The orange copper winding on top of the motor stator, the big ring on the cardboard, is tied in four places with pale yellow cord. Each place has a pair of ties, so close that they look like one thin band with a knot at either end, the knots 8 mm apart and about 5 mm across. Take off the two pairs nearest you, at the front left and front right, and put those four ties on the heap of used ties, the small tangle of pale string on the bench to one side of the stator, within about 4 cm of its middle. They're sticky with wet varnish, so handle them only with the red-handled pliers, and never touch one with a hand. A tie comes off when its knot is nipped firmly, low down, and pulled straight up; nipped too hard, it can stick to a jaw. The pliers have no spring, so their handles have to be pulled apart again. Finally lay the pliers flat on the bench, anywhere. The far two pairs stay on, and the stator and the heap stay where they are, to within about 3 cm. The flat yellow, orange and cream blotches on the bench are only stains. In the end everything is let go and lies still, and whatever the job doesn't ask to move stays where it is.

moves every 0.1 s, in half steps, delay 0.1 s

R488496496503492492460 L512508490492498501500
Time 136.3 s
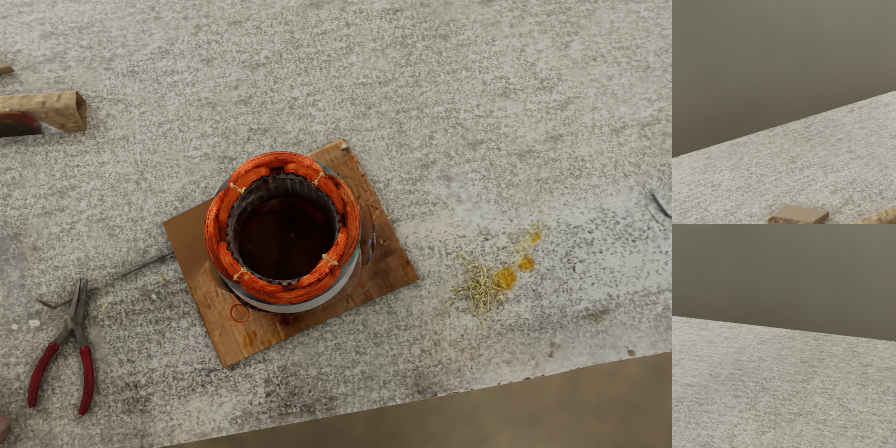C577 R601650314462558571589504545066e620633215 L393646299524557579595502470066e393635201

R479492495504484484460 L524516477483496504500
R455484487511468469460 L547536452466494509500
R436474483516454458473 L564550435454492511500
R426470479517448454485 L573556428450494513500
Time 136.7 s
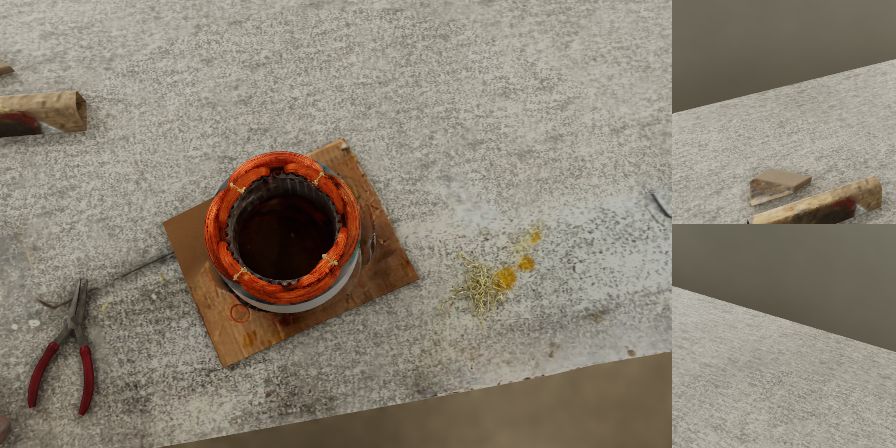C577 R595648312460561568580487559018e621631217 L401652292519570568597498475066e392633202

R426470481519446452495 L573554428450492513500
R424470481521444453500 L575556428447492515500
R424470479521442455500 L575556428449494515500
R424470479522442457500 L572558434454494511500e511450566
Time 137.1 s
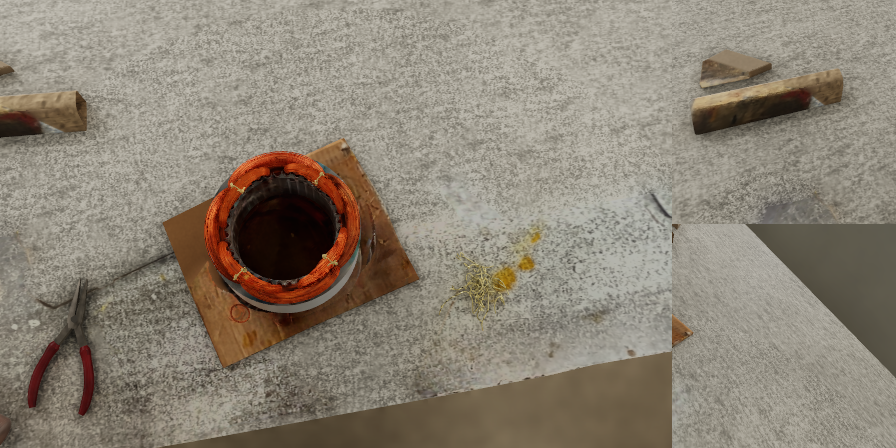C577 R580642308456566560541455579005e621625222 L417665277509592537599497484066e391624212

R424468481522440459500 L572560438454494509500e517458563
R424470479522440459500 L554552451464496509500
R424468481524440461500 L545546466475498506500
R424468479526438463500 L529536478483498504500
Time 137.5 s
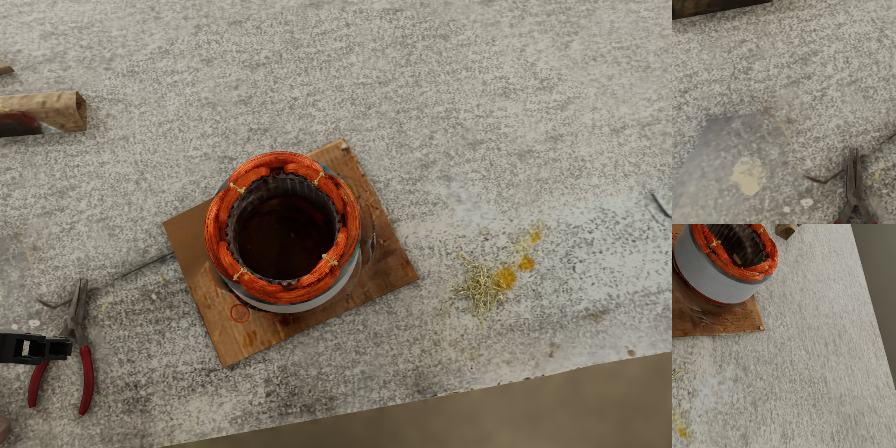C577 R564637304452571551489437577005e620617231 L429677264501600509599500489066e395618224

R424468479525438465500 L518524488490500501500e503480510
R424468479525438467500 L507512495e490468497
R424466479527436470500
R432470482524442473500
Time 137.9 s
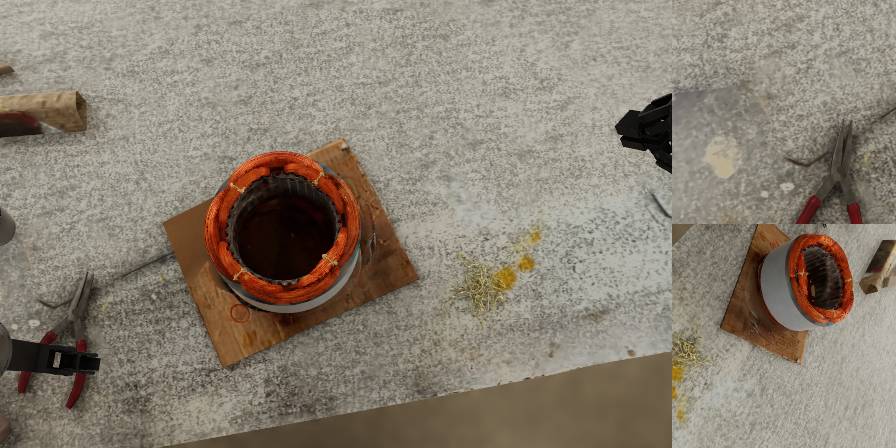C577 R549631300449575542443434548005e615609241 L433681262501600502599500490066e396616226

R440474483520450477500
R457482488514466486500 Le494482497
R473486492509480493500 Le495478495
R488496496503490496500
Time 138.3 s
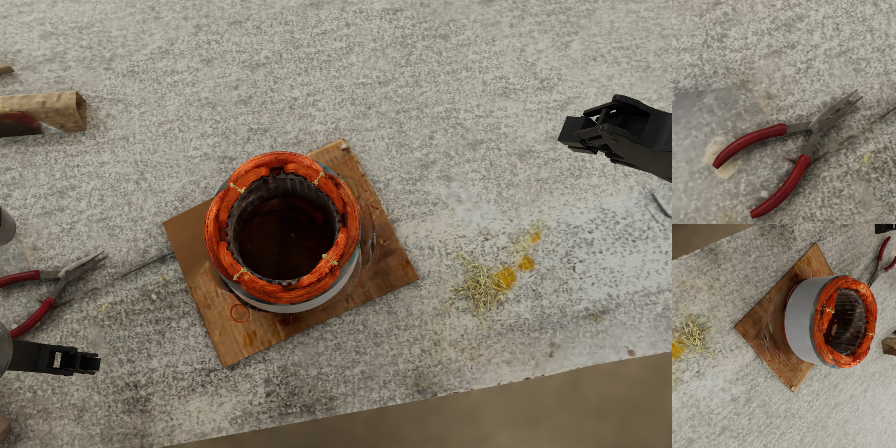C577 R539626297448577536423439519005e609603248 L433682262501600502599500490066e396615226

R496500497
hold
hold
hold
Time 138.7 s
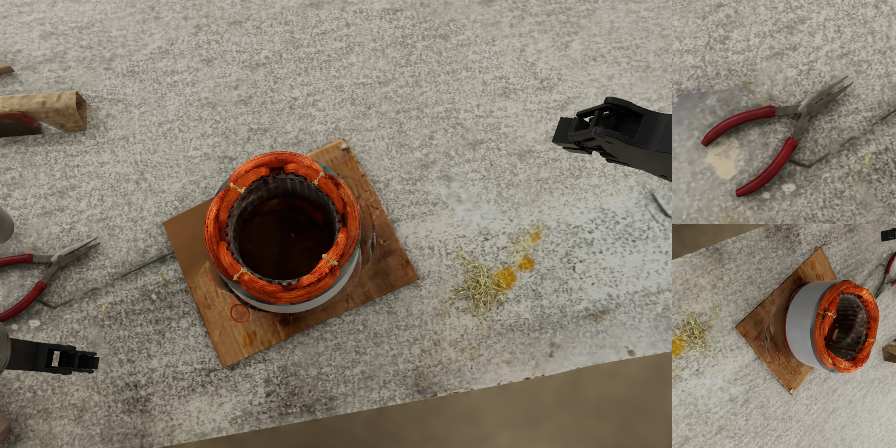C577 R538626297447577535422440516005e608603248 L433681262500600502599500490066e395614226

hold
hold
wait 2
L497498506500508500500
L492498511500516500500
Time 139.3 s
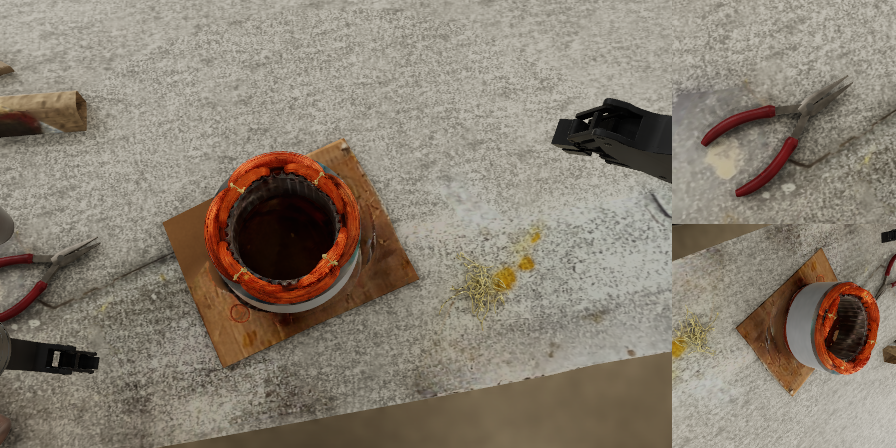C577 R538626297447577535422440516005e608603248 L432681262501600502599500489066e395613226

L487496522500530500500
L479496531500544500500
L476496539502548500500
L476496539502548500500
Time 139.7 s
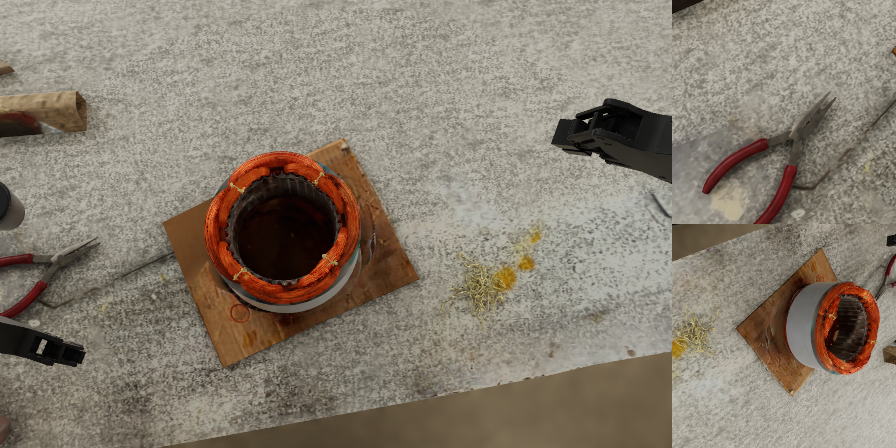C577 R538626297447577535422440516005e608603248 L429681267501600502593499463066e396612227

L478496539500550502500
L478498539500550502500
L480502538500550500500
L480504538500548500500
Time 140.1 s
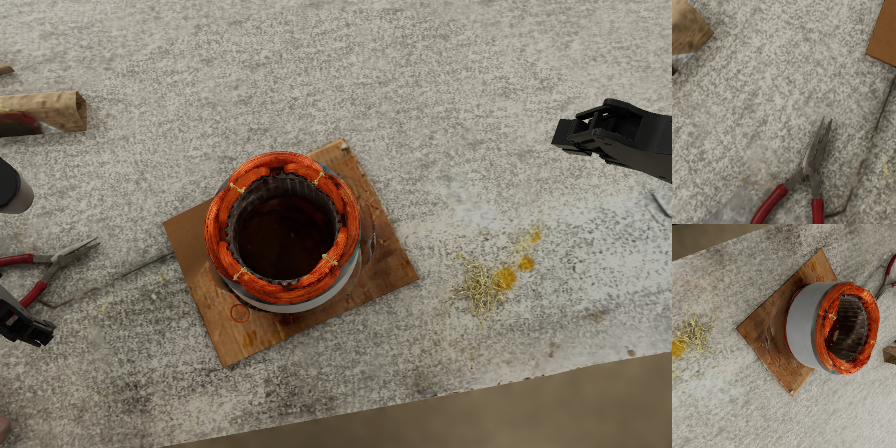C577 R538626296447577535422440516005e608603248 L424680275501600501572500431066e398611230

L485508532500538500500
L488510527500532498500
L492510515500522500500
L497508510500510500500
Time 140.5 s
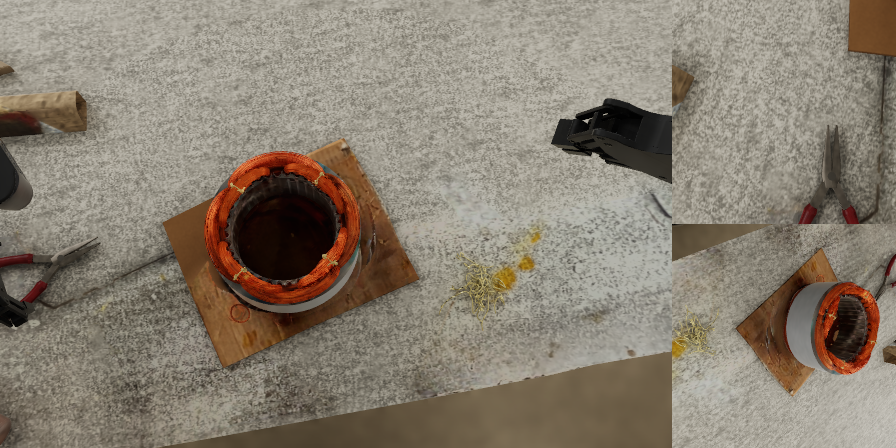C577 R538626296447577535422440516005e608603248 L421682281502600501551500414066e400611233

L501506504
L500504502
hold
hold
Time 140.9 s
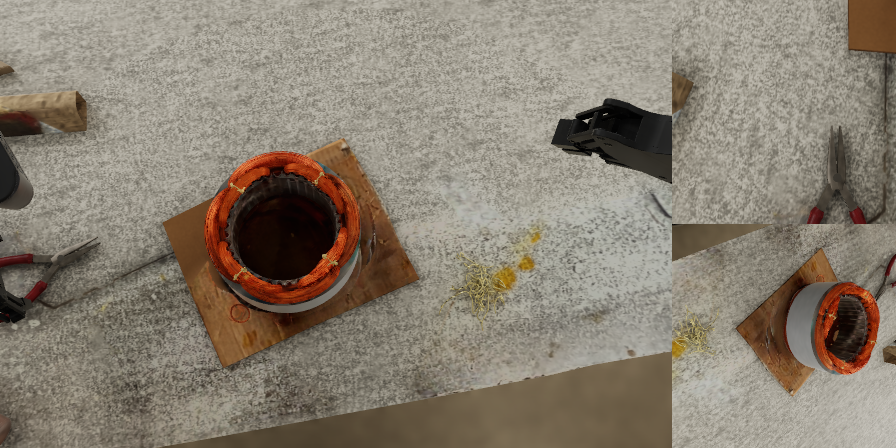C577 R538626296447577535422440516005e608603248 L420682282502600501548500412066e400611233

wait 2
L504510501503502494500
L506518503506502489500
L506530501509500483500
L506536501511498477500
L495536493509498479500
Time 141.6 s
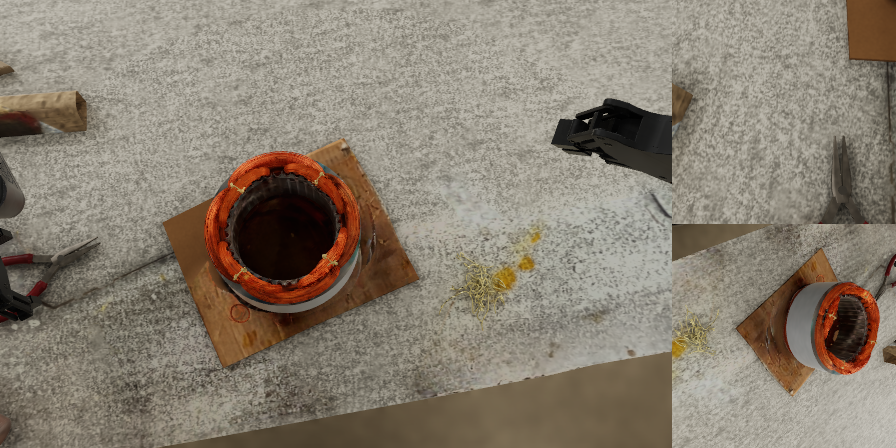C577 R538626296447577535422440516005e608603248 L422686283511599506547500412066e398614229

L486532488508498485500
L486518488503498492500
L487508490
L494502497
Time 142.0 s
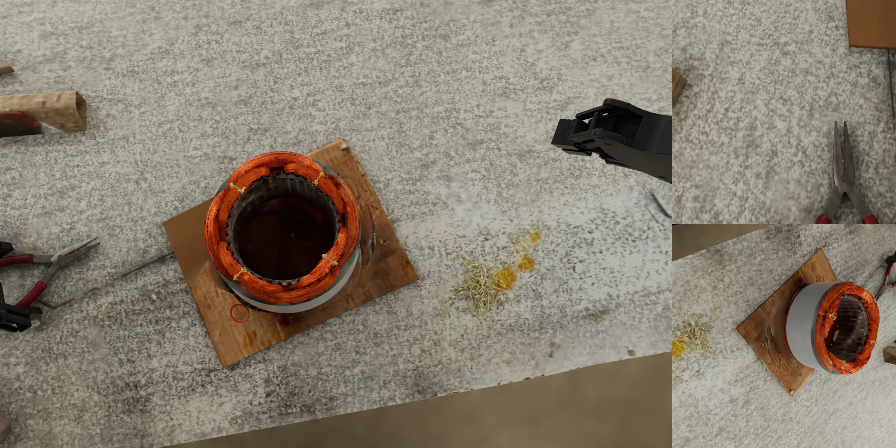C577 R538626296447577535422440516005e608603248 L419692281519598510547500412066e394619222

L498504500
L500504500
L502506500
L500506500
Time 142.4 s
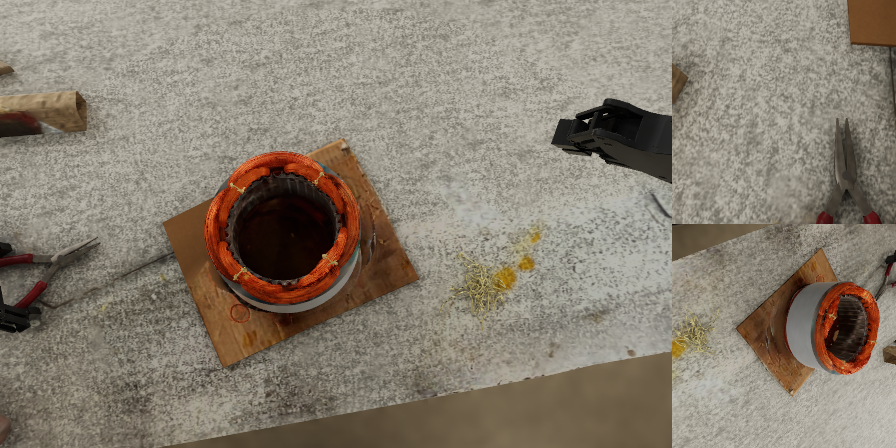C577 R538626296447577535422440516005e608603248 L419692281520597511548500412066e394619221

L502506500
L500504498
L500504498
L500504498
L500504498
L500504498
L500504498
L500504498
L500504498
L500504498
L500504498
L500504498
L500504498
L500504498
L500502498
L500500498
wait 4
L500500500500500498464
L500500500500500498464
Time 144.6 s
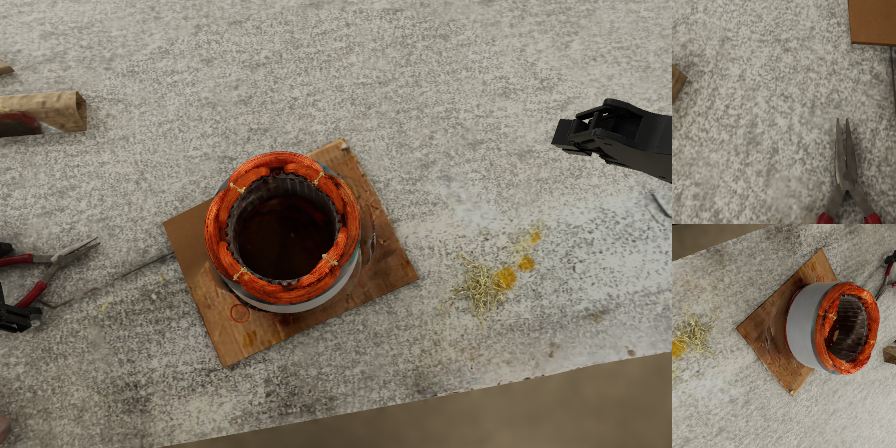C577 R538626296447577535422440516005e608603248 L419692281520597511547500412060e394620221

L500500500500500500476
L500500500500500500480
L500500500500500500480
L500500500500500500480
R496500499502498500500 L500486500
R494500499502494498500 L502472500500498500490
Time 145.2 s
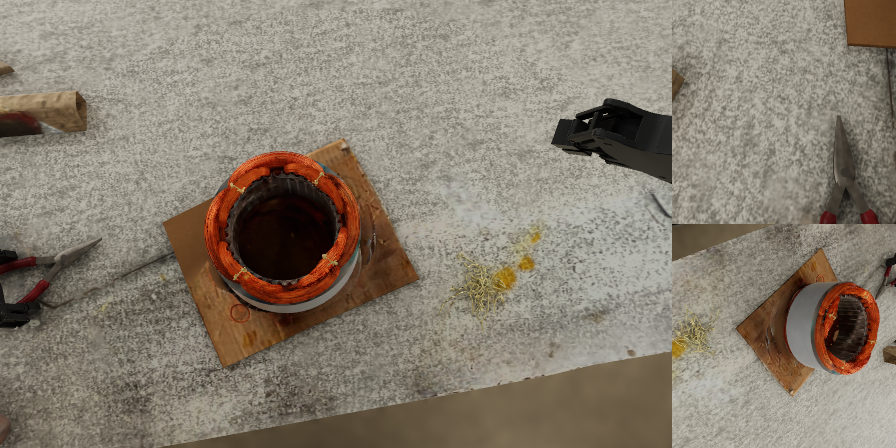C577 R538626296447577535422440516005e608603249 L420692281520597510547499412051e394619221

R486498498505488497500 L512436504499486494490
R480500495507484497500 L520410505498478488490
R475500492509476495500 L530396504495464479490
R469498489511470496500 L538396502490450472490
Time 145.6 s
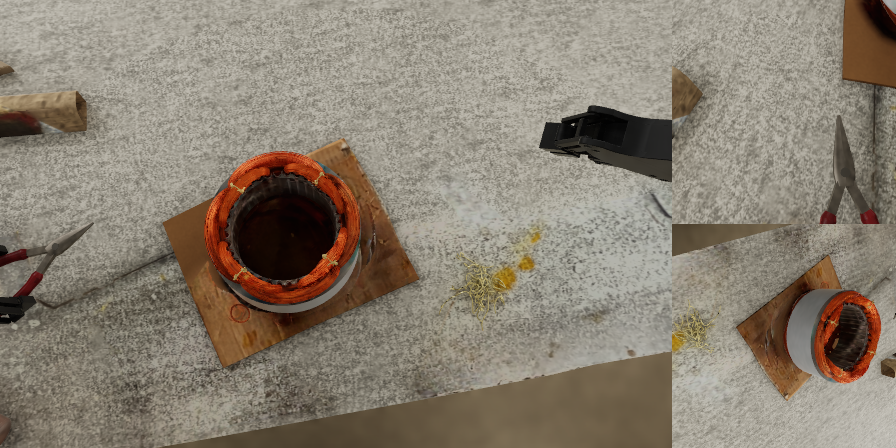C577 R535626296446577533419441505005e606603250 L423679280526596511559493419051e393614222

R465498489513466496500 L542408502488448470490
R464498487513464494500 L544418502486450472490
R464498487513464494500 L544430500482452471490
R462496486515464496500 L546434503480452469490
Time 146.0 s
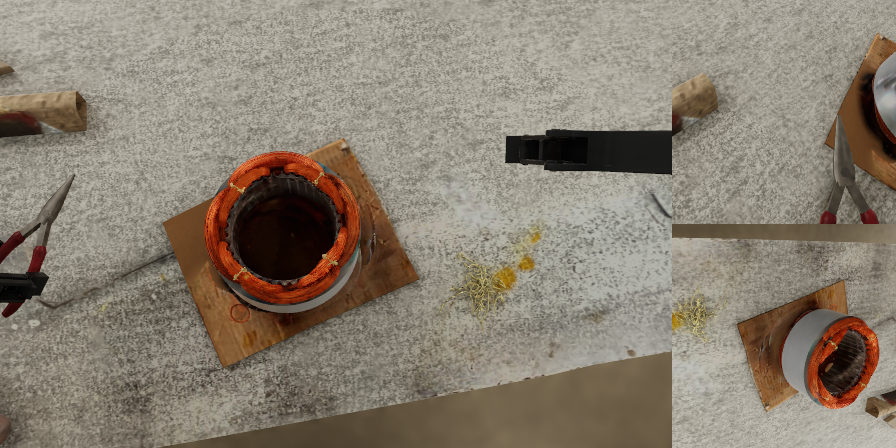C577 R528625294441576527419445479005e602604253 L432662280541590513581470450051e393608221

R463496489517464496500 L544442500478452469490
R463496489516464498500 L544444500476454468490
R464496487516464498500 L544450500474456468490
R464498487516464498500 L544452502472456468490
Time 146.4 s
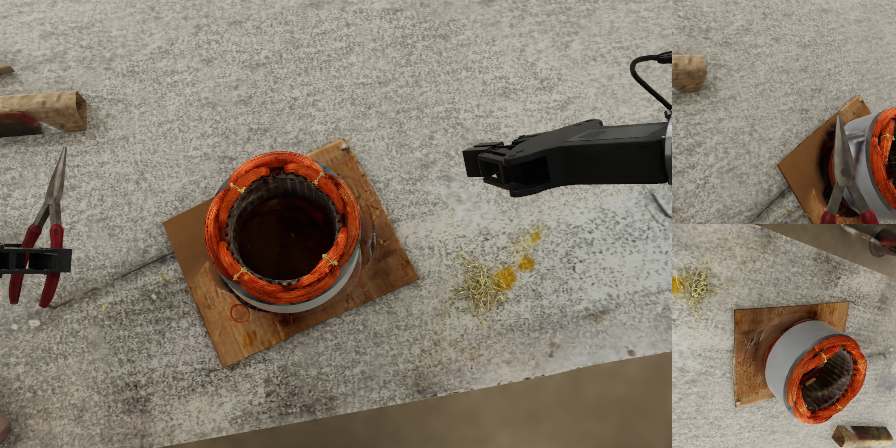C577 R521624291437575520427452451005e598604256 L441650280556582515583445488051e392607221

R464498487516464498500 L544458500470458467490
R464498487516466500500 L544460500470460467490
R461496488516466500500 L546462501467462465490
R461496488518464501500 L546466501465462465490
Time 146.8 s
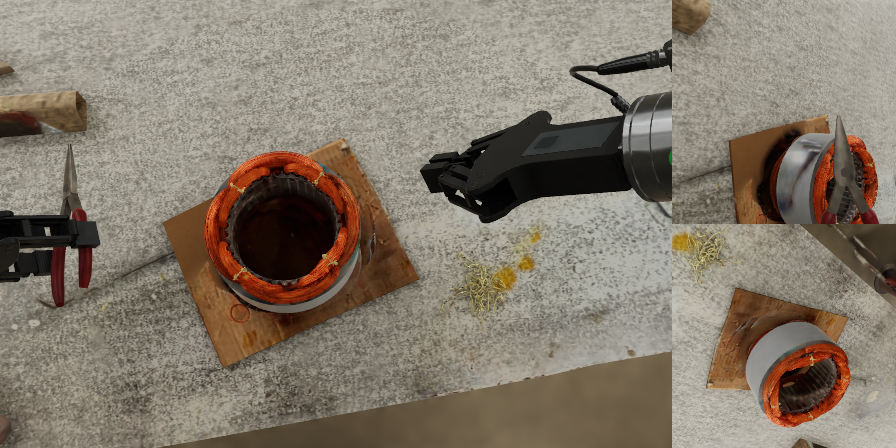C577 R514623289433573512443460428005e593605259 L450642280569570517565429528051e391608219

R461498488518464501500 L547470499462464466490
R461500488518466503500 L545472498462468466490
R459502488520468505500 L546474501461470464490e499530494
R457502488520468505500 L547478499459470466490e499532492
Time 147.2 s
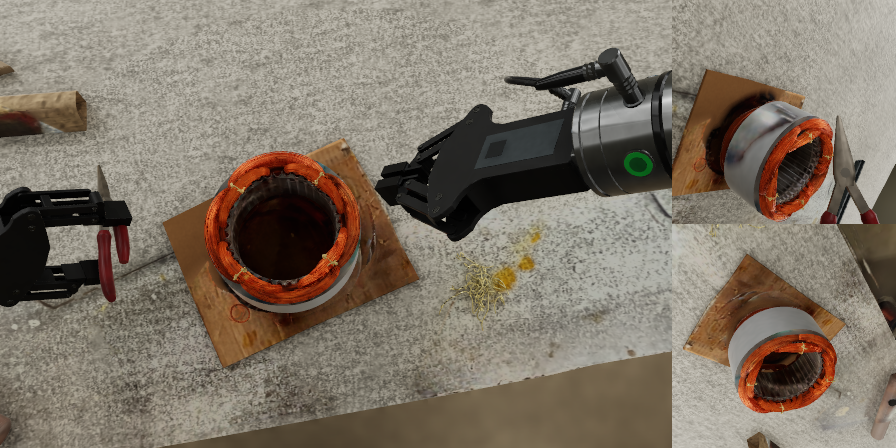C577 R506623286430571505465471411005e587606262 L460636280580557519535430562051e391611216

R457502488520466505500 L547482499457472465490
R455502487520466505500 L544484500457474463490
R453504487520468505500 L544490500455478463490
R452504485521468507500 L545492498453480465490
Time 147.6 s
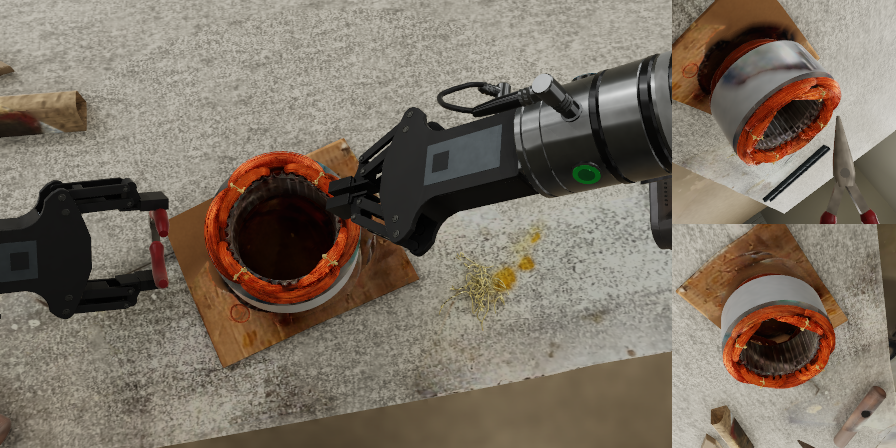C577 R497623284427568498490485402005e582608264 L469633280589542520504451587051e391618214

R453506487519470507500 L543498498454484467490
R457508488517472507500 L538502500458486470490
R463506491513478506500 L532508501467490475490
R469506491510484503500 L526510500475492480490
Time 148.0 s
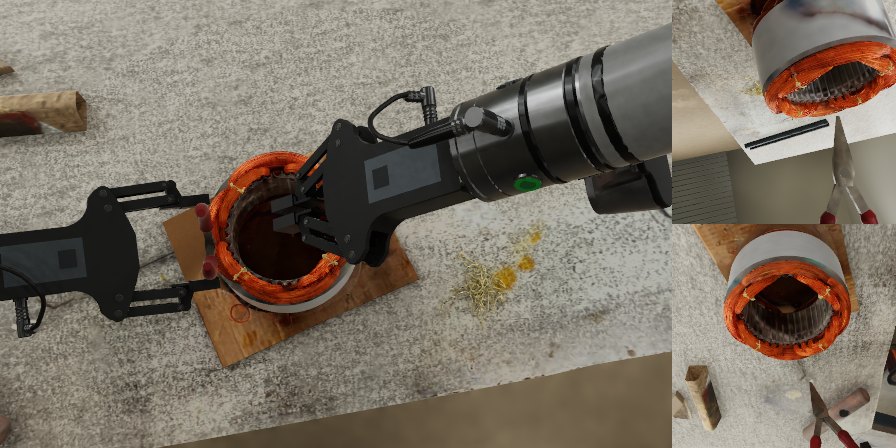C577 R489624281425565491512500401005e576610265 L477634280594528519486482597051e392624213

R480504495508490503500 L516512500482494485490
R486504498506494503500 L510510499489498490490
R494502501 L506504501495500495490
hold
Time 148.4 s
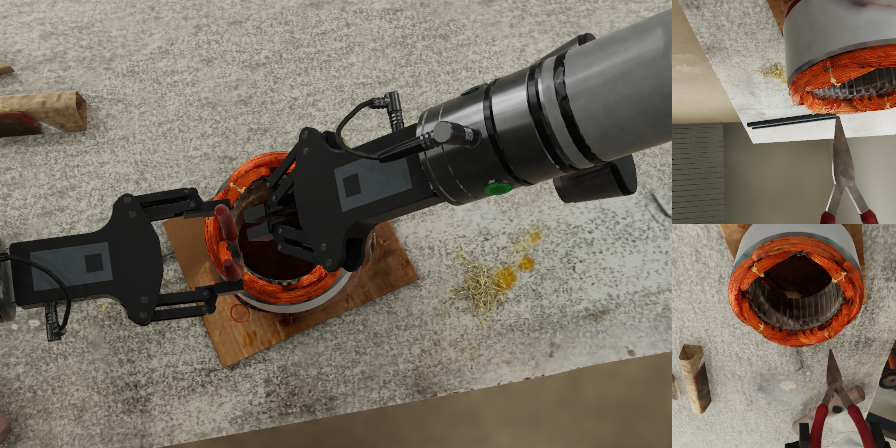C577 R485625280424564489518505402005e573611266 L480636279596522519482495598051e393628212

L502496500
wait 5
R494506499
R490512499
R480520495
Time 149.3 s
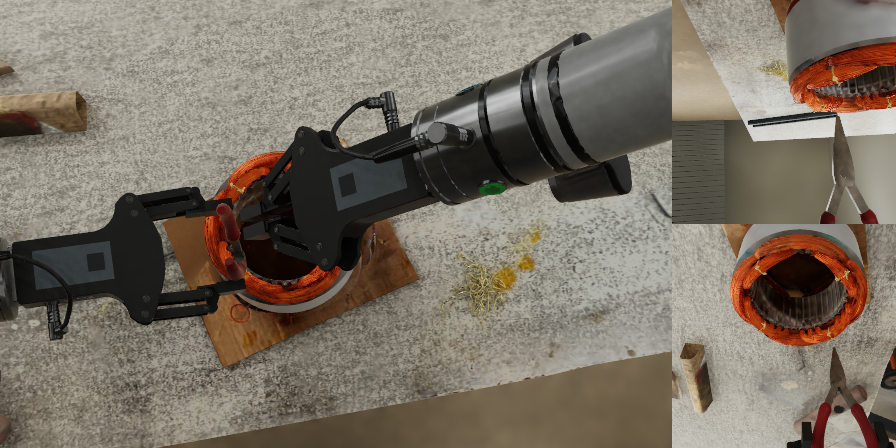C577 R484625280424564489518505402005e573612266 L480636279596521519482496598051e393628212

R477524495498500498500
R475524494
R473522494
R480516495
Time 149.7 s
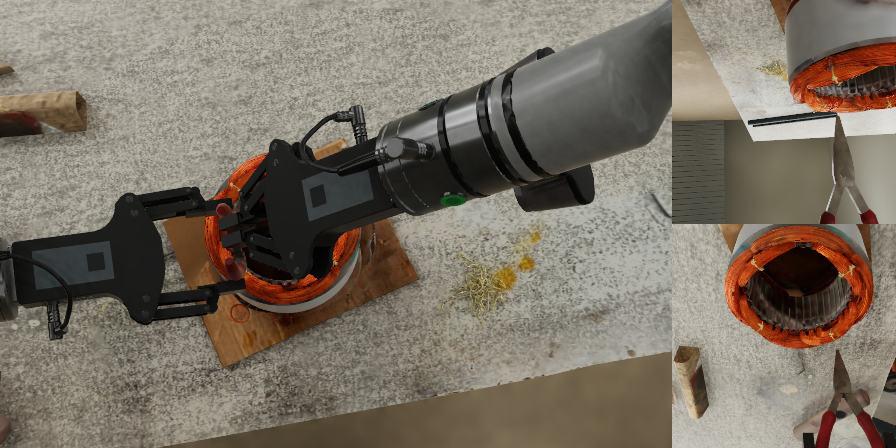C577 R480630279425565489518505402005e571614266 L480636279596521519482496598051e393628212

R488510496
R494504499
R498502498
hold
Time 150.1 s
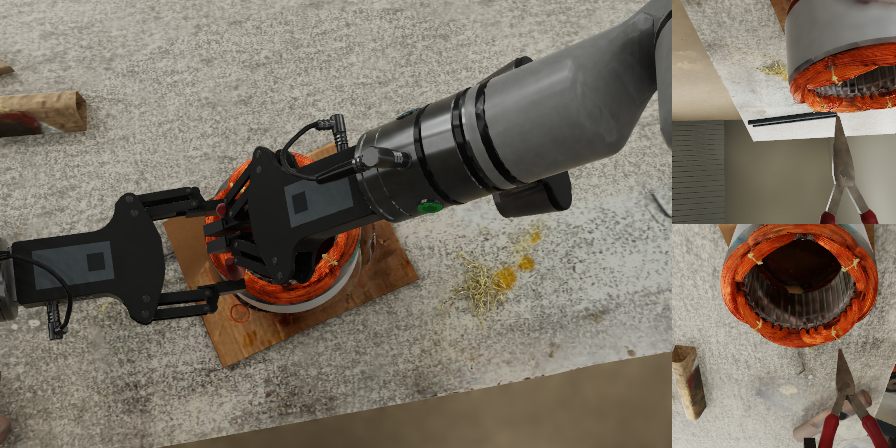C577 R477632279425565489518505402005e569615266 L480636279596521519482496598051e393628212

hold
R500502498500500500517
R500502498500500500517
R500500500500500500511
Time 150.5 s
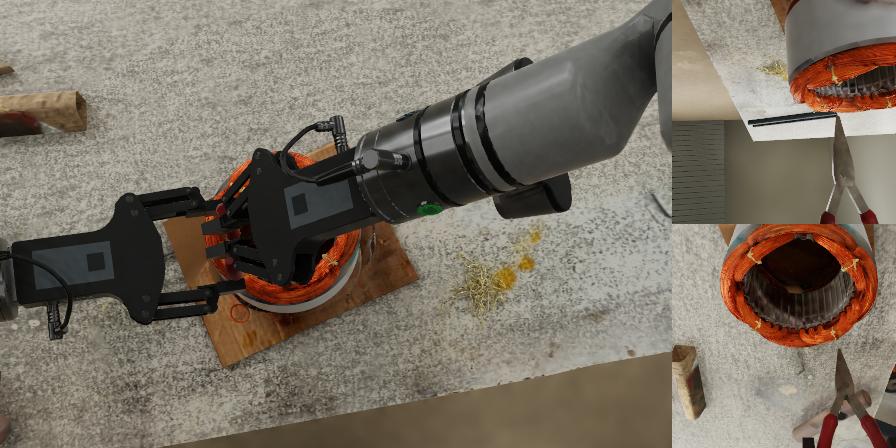C577 R477632279425565489519505402013e569615266 L480636280596521519481496598051e393628212

R500500502500500500506
R500500502500500500506
R500500500500500500506
R500500500500500500506
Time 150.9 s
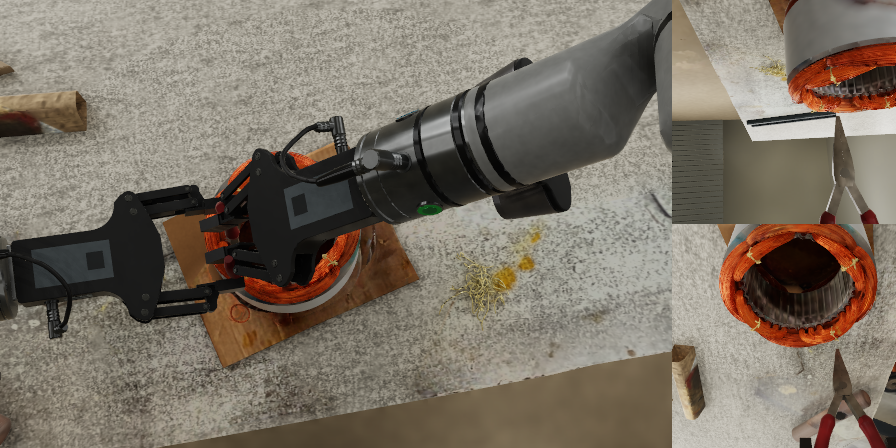C577 R477632279425565489519505402015e569615266 L480636280596521519481496598052e393628212

R500500500500500500506
R500500500500500500506
R500500500500500500506
R500500500500500500526 L500500498500500500514
R500500500500500500526
R500500502500500500522
R500500502500500500508 L500496500500500500490
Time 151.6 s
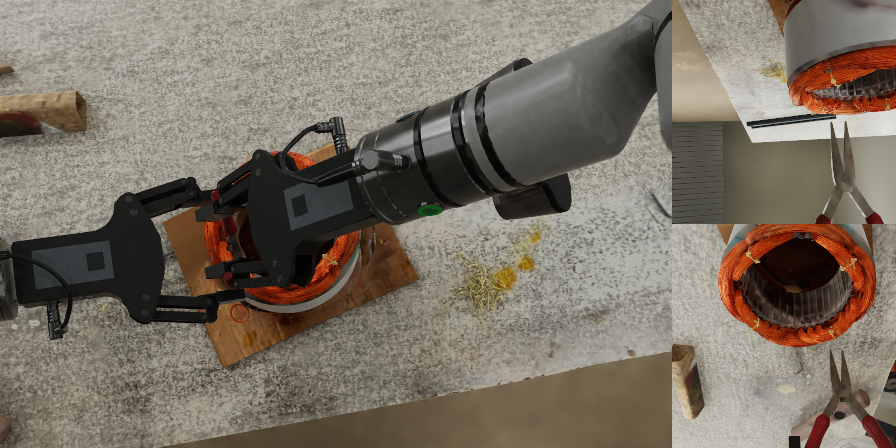C577 R477632278425565488519505402034e569615266 L480636280596522519481496598066e393628212

R500502502500500500506 L500496500500500500489
R500502502500500500506 L500496498500500500490
R500502502500500500506
R500502502500500500506
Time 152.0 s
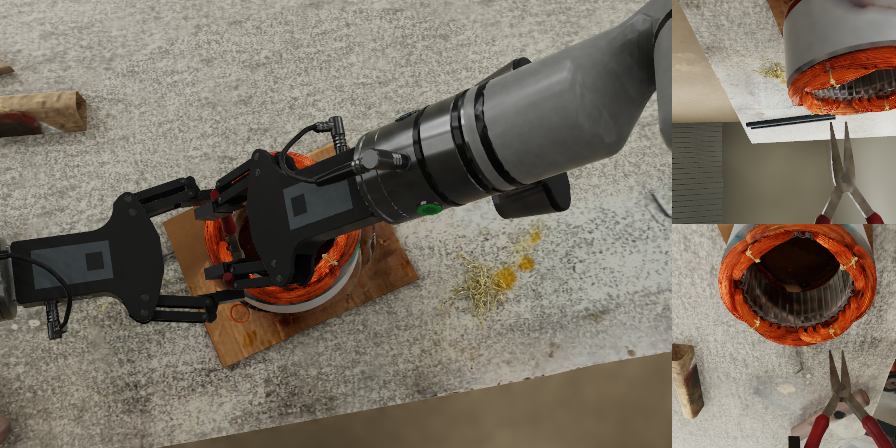C577 R477632279425565488519505402035e569615266 L480636280596522520481496598066e393628212

R500502502500500500506
R500502502500502500506
R500502502500502500506
R500502502500500500506
R500502502500500500506
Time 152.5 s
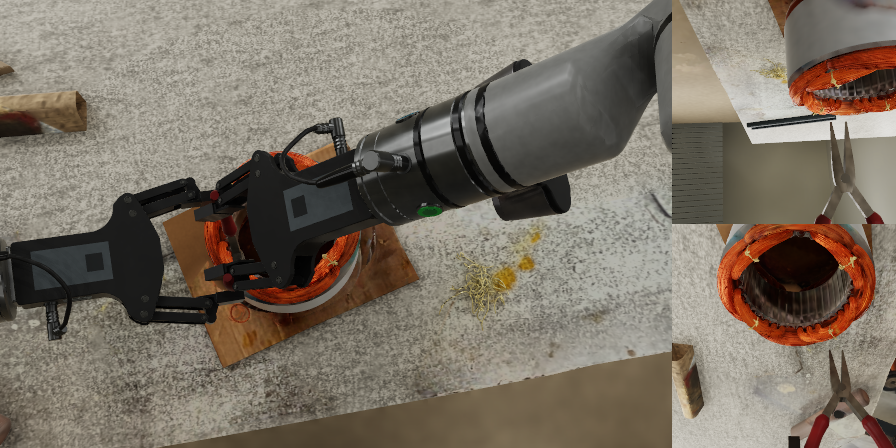C577 R477632278424564488519505402035e569616266 L480636280596522519481496598066e393628212

R500502502500500500506
R500502502500500498506
R500502502500500498506
R502502502500500500506
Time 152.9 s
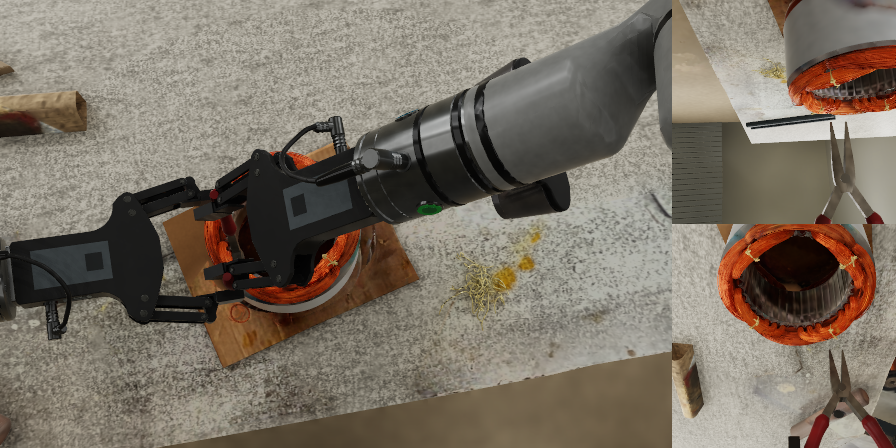C577 R477631278424564488519504402035e569615266 L480636280596522520481496598066e393628212

R502502502500502500506
R502502502500502500506
R500502502500500498506
R499502504500500498506
